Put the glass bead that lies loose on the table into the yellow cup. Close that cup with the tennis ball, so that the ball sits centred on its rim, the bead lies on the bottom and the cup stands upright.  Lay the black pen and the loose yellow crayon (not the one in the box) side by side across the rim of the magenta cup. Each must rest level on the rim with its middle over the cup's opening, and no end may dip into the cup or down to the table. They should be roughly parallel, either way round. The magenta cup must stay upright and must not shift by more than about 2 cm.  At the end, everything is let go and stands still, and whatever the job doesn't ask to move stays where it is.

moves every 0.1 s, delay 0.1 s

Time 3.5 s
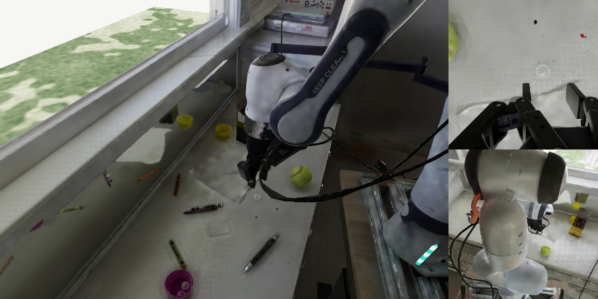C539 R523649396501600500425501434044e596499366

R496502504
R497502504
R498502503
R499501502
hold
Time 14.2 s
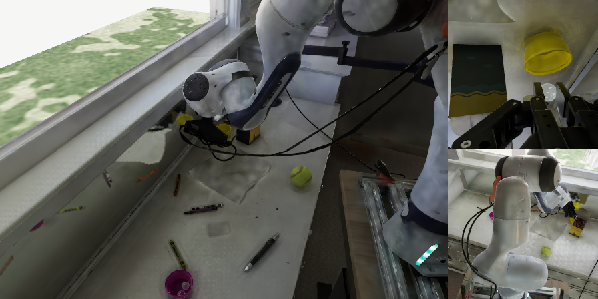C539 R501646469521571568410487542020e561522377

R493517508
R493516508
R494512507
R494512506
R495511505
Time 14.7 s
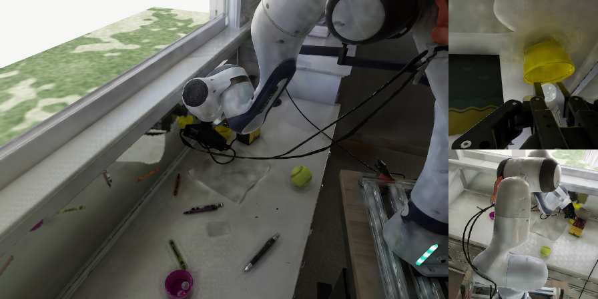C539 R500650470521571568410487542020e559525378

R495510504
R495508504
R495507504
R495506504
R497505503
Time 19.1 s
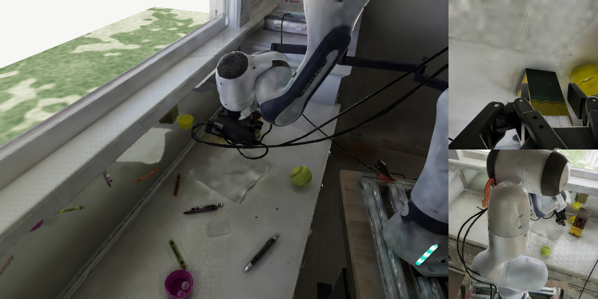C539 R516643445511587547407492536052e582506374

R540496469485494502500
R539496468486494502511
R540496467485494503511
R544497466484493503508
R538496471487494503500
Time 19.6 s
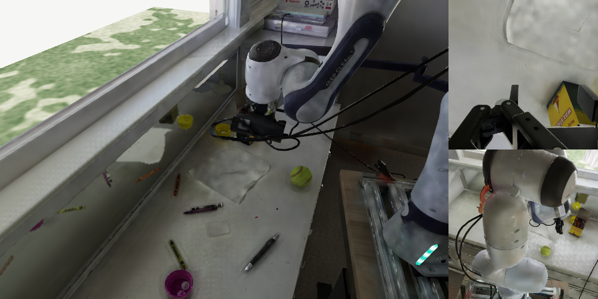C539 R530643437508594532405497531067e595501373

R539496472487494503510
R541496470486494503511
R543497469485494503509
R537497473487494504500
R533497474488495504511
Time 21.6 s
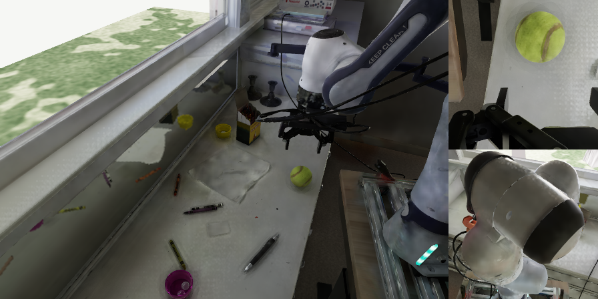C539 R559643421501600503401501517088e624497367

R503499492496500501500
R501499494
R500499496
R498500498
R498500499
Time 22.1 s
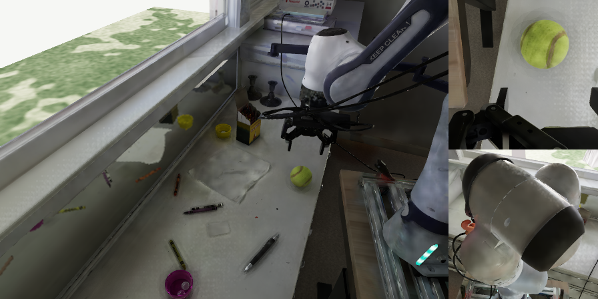C539 R560642419500600499401500517088e626497366

hold
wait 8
R497504487
R495507474
R495507473
R495516476
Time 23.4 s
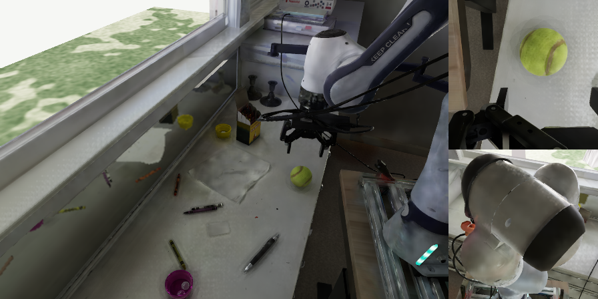C539 R559643416501600499401501516088e626497366

R496521483
R497525487
R498527490
R498525493
R498522495
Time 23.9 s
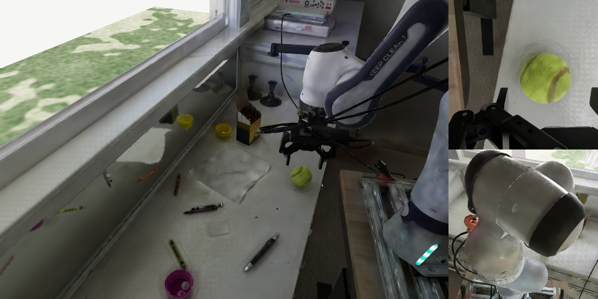C539 R558649409501600498401501516088e620497368

R499518497
R499516497
R500512499
R500510499
R500510500
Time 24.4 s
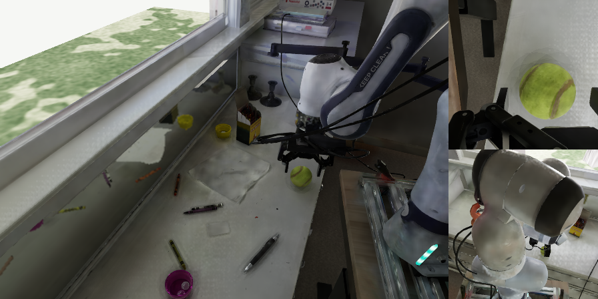C539 R558654408502600498402502518088e613497370

R500510501
R500510501
R501509501
R501507501
R501505501
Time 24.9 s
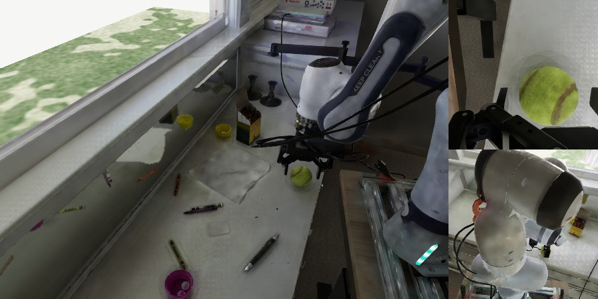C539 R557656408501600498402502518088e609497371

R500503502
R500503502
R501503501
R501502499
R501501499
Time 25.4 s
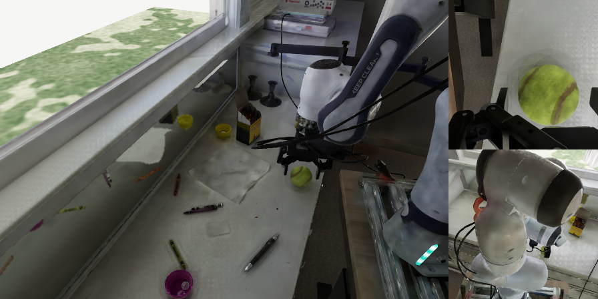C539 R557657408501600499401501517088e608498371

hold
hold
hold
R500500499500500500460
R500500499500500500460
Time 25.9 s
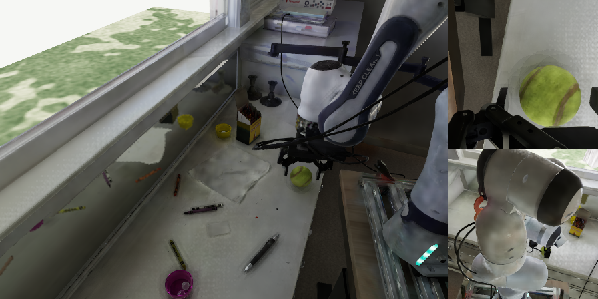C539 R558657408501600499401501517087e607498371

R500500499500500500460
R500499500500500500460
R499499500500500500460
R500499500500500500460
R500499500500500500460
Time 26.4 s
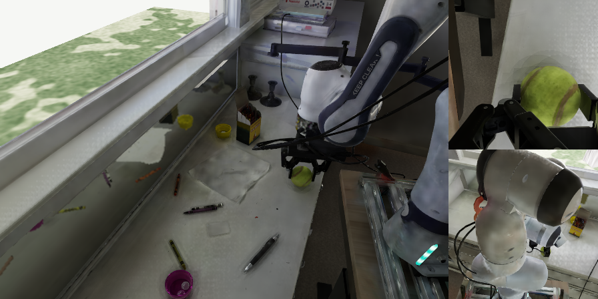C539 R558657408501600499401501517063e607498371

R500499500500500500460
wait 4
R500488500501500500490
R500476500
R487461511507503500490
R474450523512506501490
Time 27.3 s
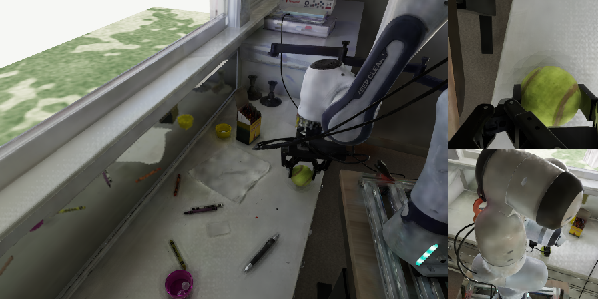C539 R557655408501600501401501515063e610497370

R465456532515507501490
R464469536515507500490
R465483537514507498490
R476494528510505497490
R474499530509505496490
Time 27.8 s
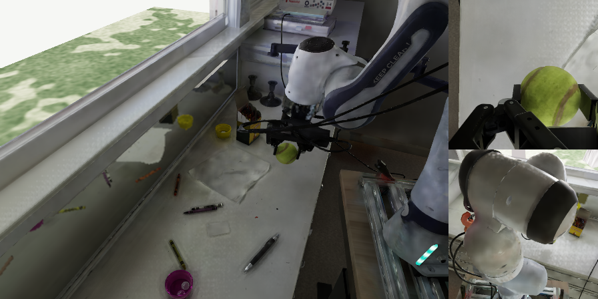C539 R545641418498598518402494521063e616496365

R472502533510505496490
R467501538511506496490
R473502531509505497490
R471503532510506496490
R469502534512507496490
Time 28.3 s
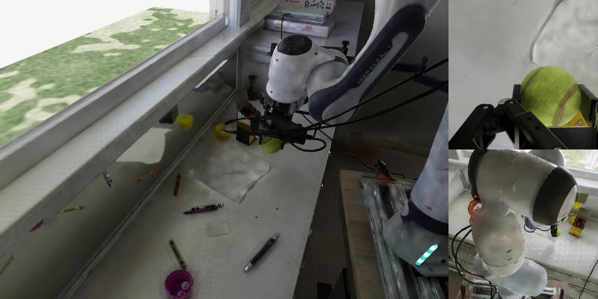C539 R535639427500596529403492525063e607497368

R465501537514508495490
R462500540514508496490
R459501541514508496490
R464503534512506496490
R463503533512506496490
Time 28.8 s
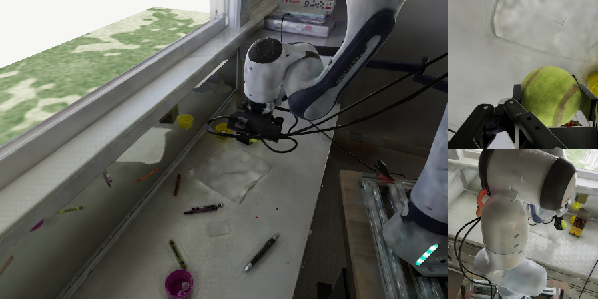C539 R524637439506590543405491531063e596500372

R462503534513506496490
R460501536514507497490
R459501537514507497490
R468503528510505497490
R470503526510504497490
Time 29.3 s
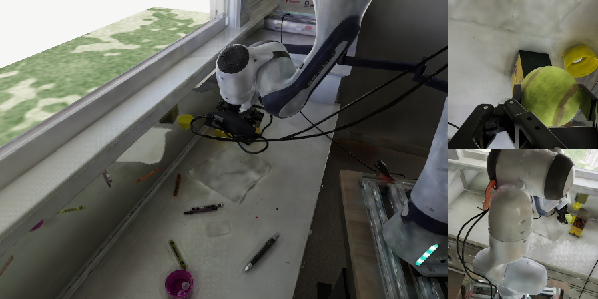C539 R513636450511583555408489536063e585505375

R473503524510504497490
R474502524510504498490
R479502518507503498490
R481503516506503498490
R484502515506503498490
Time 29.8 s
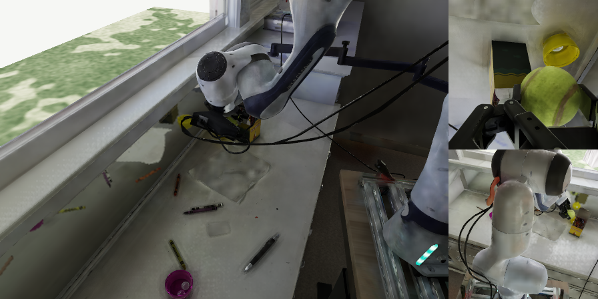C539 R506636457515577562409487539063e577509377

R485502514506503499490
R485502512506502499490
R486502512505502498490
R487502511505502498490
R488502511505502498490
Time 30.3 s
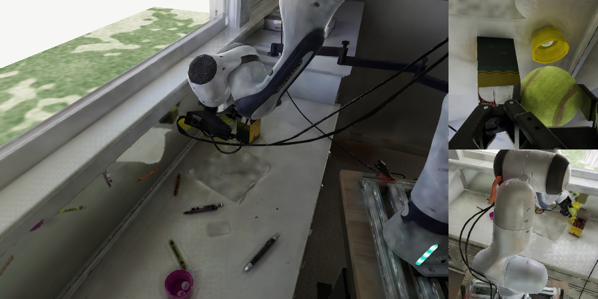C539 R502635460517575564410486540063e573512378

R488502510505502499490
R491502508504502499490
R493502506504501499490
R494502505503501499490
R495502504503501499490
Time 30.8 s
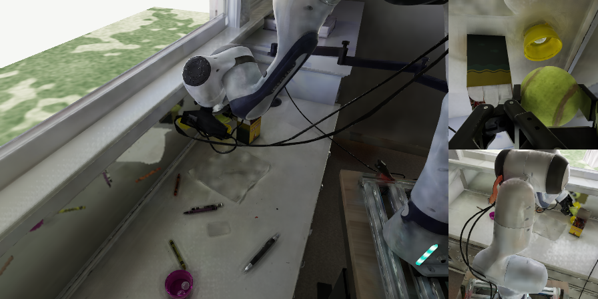C539 R500635462518573566410485541063e571513378

R495502503
R496502503
R496503502
R497503502
R498502502
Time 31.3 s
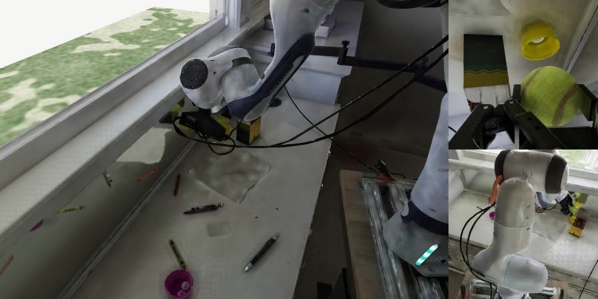C539 R499635463519571567410485541063e570514378

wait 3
R501499499
R501499498
R501499498
R501499498
R501499498
R501499499
R502508506
R502517513
R503526517
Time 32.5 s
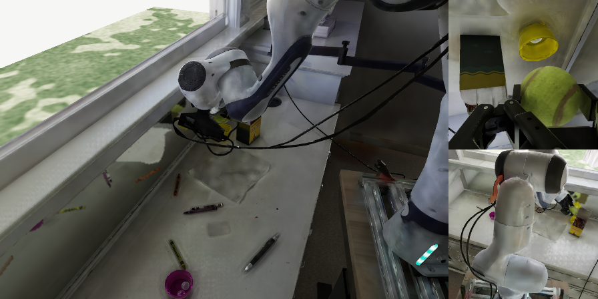C539 R499636464519571568410485541063e568516378

R500531519
R497532519
R495528517
R494523515
R493519513
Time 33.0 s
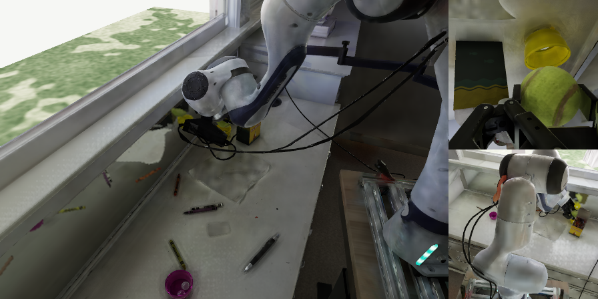C539 R501644468521570568410486542063e565520381

R493516511
R494515510
R494515510
R495513509
R495513507
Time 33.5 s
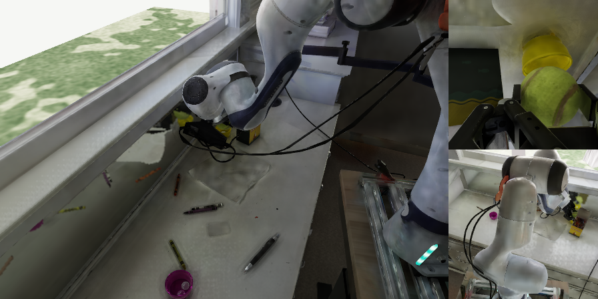C539 R501648471521570568410486542063e562523382

R495512506
R495511505
R495509505
R495508505
R495507505
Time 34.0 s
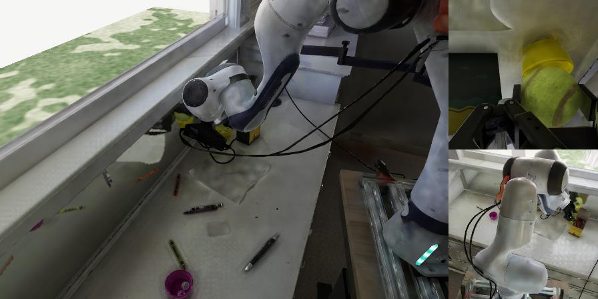C539 R501649471521570568410486542063e561524383

R495507505
R497506504
R498504503
R499502501
R498501499
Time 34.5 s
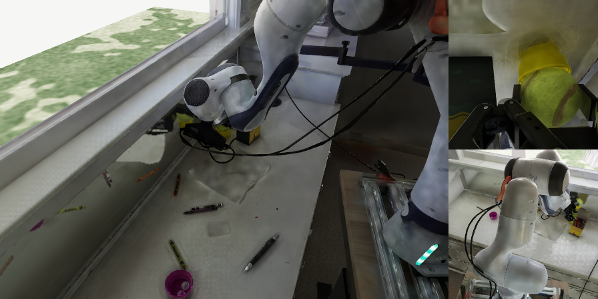C539 R500651473519571568410485542063e561525384

R499501498
R499501498
R500501498
hold
hold
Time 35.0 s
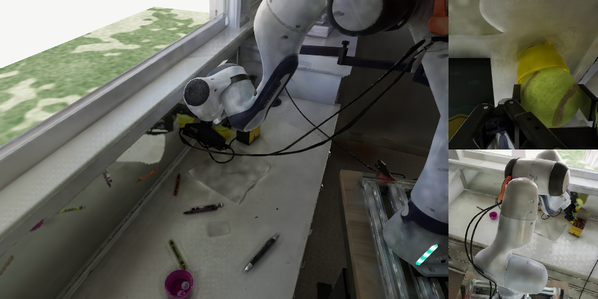C539 R499651473519571568410484541063e561525384

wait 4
R501500499500500499514
R501500499500500499511
R501500499500500499511
R501500499500500499505
hold
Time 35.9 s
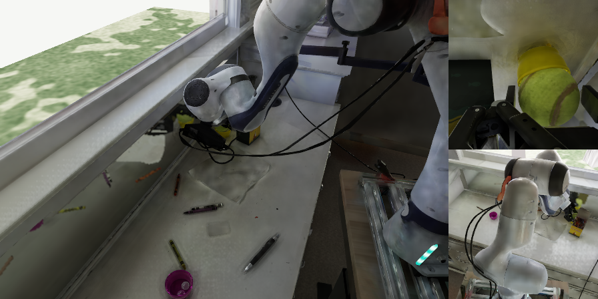C539 R499652472519571568410485541074e561525384

R502498501
R502498501
R501498501
R501498500
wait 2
R499495497
R498491494499500500500
R497484487
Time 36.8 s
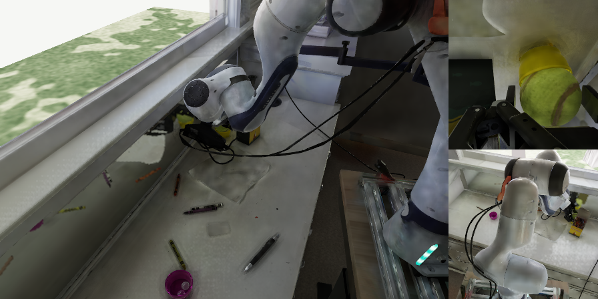C539 R499651472519571568410485541074e561525384

R496477480497501501500
R498475473496501501500
R502476468495502501500
R507478463494502501500
R510480460493502501500
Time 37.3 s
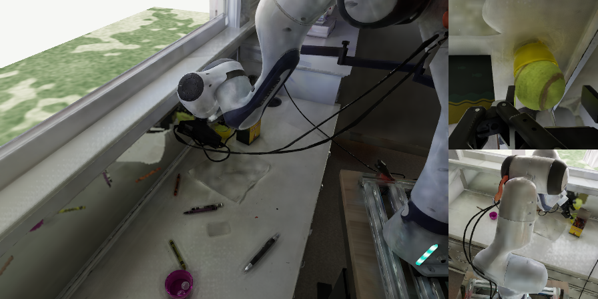C539 R496645466519572567411484542074e564521381

R515486454492502502494
R519491450490503503494
R519495458491502503500
R520497456491503503500
R520499454490503504500
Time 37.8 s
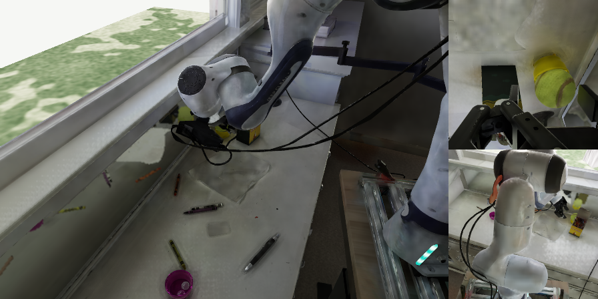C539 R499642452519577560412486546068e569514377

R520500449489503504500
R516500459492502504500
R515499458492502505492
R515500456491502506492
R517501450489503507494
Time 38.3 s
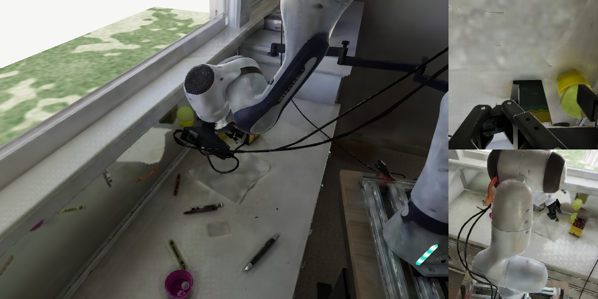C539 R504643438519583553414489549063e575510374

R515500457491503506500
R516499456491504506496
R516499454491504507500
R516500449490504507495
R514500457492504506500
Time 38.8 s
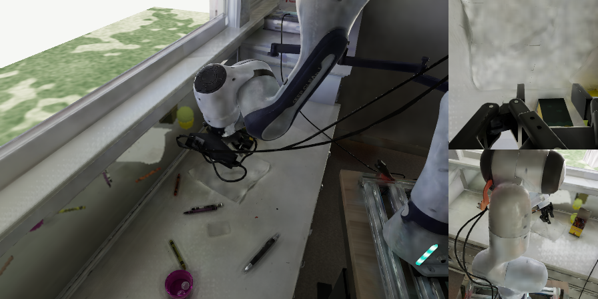C539 R508644424517588544415490552055e581506371

R515499456491504506500
R515499455491504507500
R516500451490505507500
R514499459492504506500
R514498457492504506492
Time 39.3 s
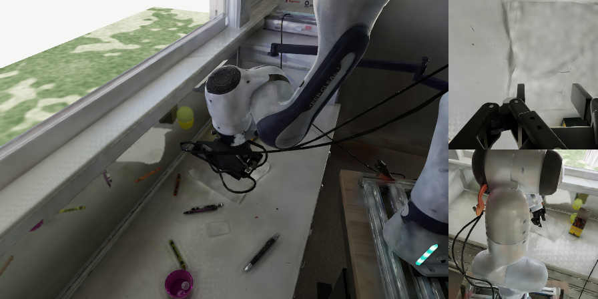C539 R513645408515593534418493556055e587503368

R514499455491504507492
R515500451490504507494
R513499460492504507500
R514498459492504506496
R514498457492504507500
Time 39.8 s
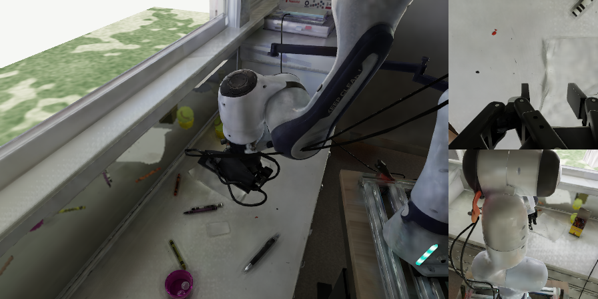C539 R518646393512596525420495560046e592500364

R515498452491504507500
R513498461492503506500
R514497460492503506495
R513498459491503506495
R514498456491504507500
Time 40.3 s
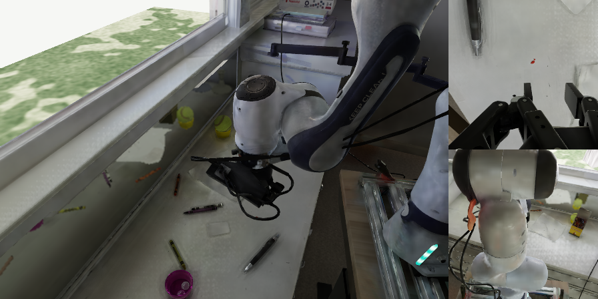C539 R522647378509598515422497563039e597499361

R512498463492503506500
R511497467493503506500
R510497472494502506500
R508497476495502505500
R507497479495502505500
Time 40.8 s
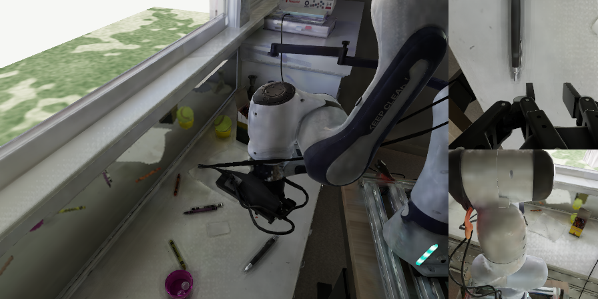C539 R526648365506600506424500565037e601498359

R505497482496502505500
R504497486497502505500
R504497488497502504500
R503497489497502504500
R503497489497502504500
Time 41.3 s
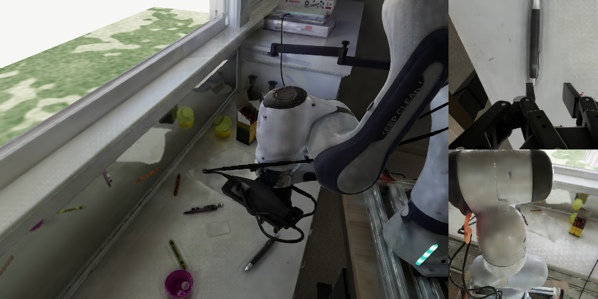C539 R528649359504600502425501566037e604497358

R502497490497502504500
R502497492498502504500
R501497495498502503500
R500497497499501503500
R500497499499501503500
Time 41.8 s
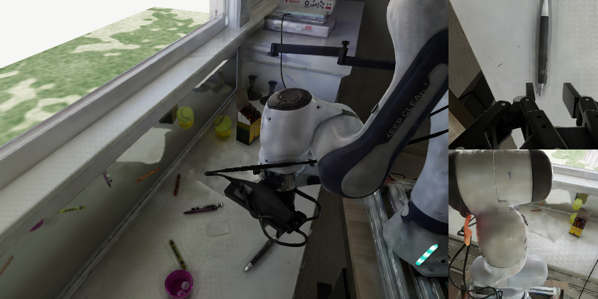C539 R529649356503600500425502567037e605497357

R500497499499501503500
R500497499499501503500
R499496499499501503500
R500497500499501503500
R500497500
hold
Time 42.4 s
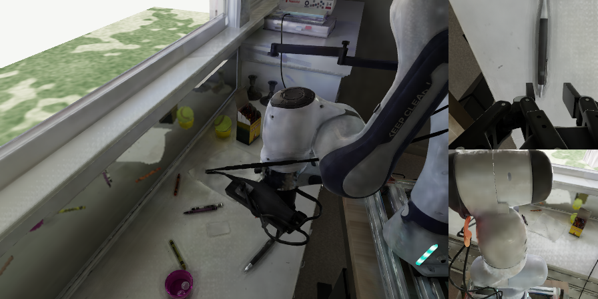C539 R529648356501600500426501567037e606497357

hold
hold
hold
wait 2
R494508494
R488515488
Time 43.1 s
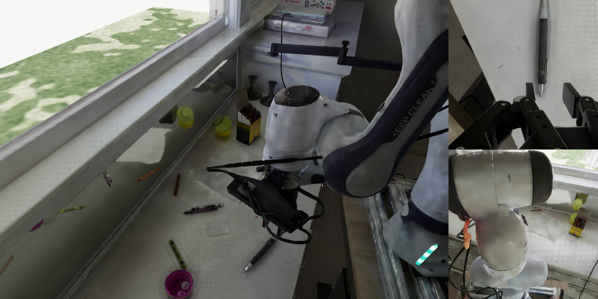C539 R529647355500600499426500567037e606497357

R486524486
R487529486
R487531488
R488529490
R489525492
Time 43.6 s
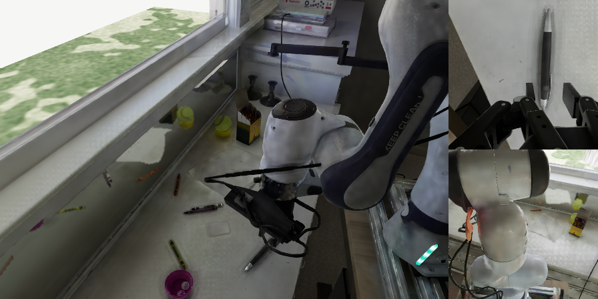C539 R527653352499600499425500567037e599498357

R490521493
R490518493
R491516494
R491515494
R492514495
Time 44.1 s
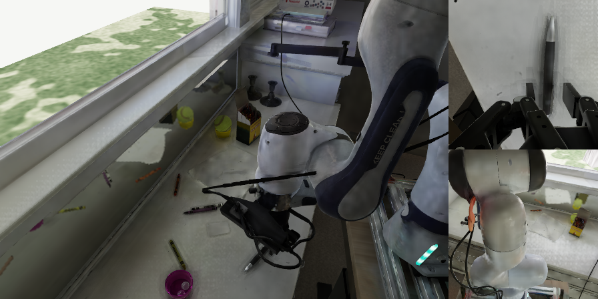C539 R526658351499600499425500567037e591500357

R493514496
R494511497
R495509498
R495507499
R495506499
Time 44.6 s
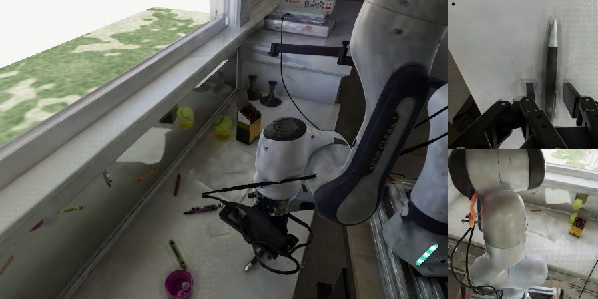C539 R525660350500600499425501567037e588502357

R495506499
R495506499
R495506499
R497505499
R498503500
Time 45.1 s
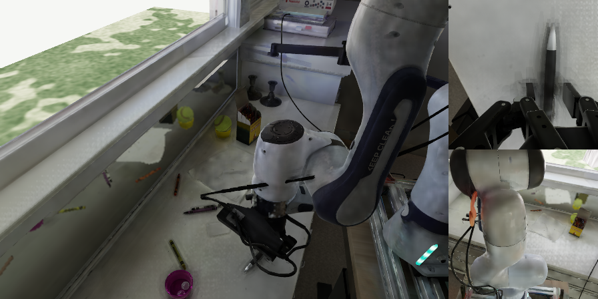C539 R524661350500600499426500567037e586502357

hold
hold
hold
hold
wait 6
R501498500500500500463
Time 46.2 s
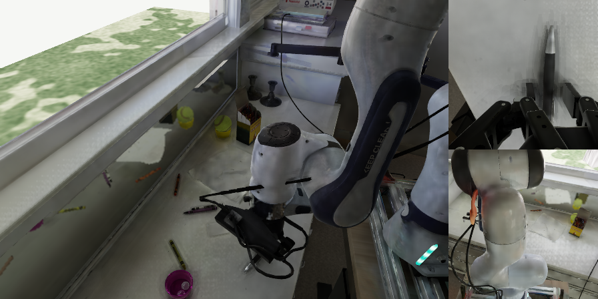C539 R524662350500600499426501567037e585503357

R501498500500500500463
R501498500500500500465
R501499500500500500475
R502499500500500500484
R502500500500500500488
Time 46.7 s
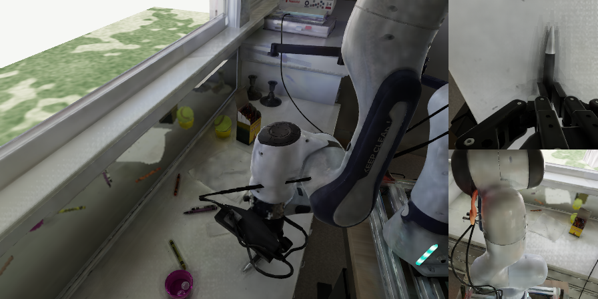C539 R523662350500600499426501567013e585503357

R502500500500500500488
R502500500500500500488
hold
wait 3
R499488500500498500490
R499475500500495500490
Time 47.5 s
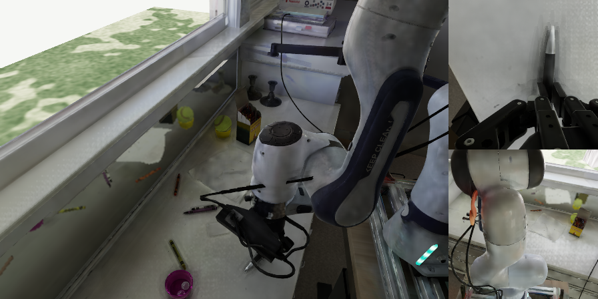C539 R524662350500600499426500567013e586502357

R493462497500488500490
R488453495500483499490
R480460493500478499490
R474471490500475499490
R468485488499473498490
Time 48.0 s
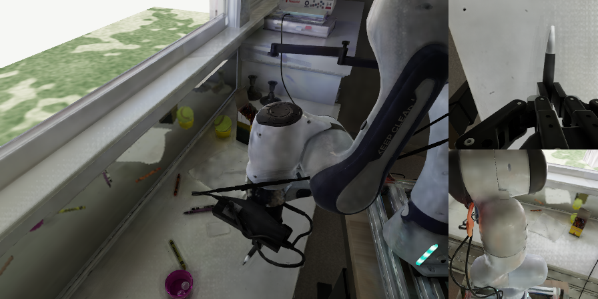C539 R519650348498600501416498553013e596499356

R465495486499472497490
R462500485499471496490
R459504483499470496490
R458507482499470496490
R457508483499470496490
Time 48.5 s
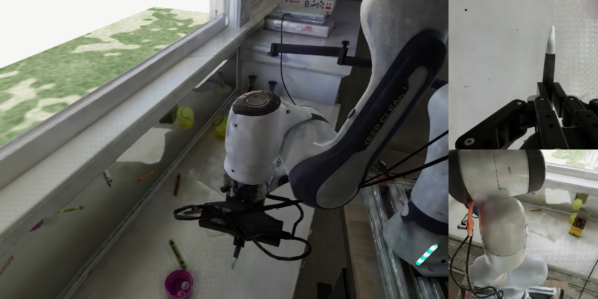C539 R508644344497600501402497522013e594499356

R457508483500470495490
R456508484500470496490
R455508484500470496490
R456508484500470496490
R456508484500470496490
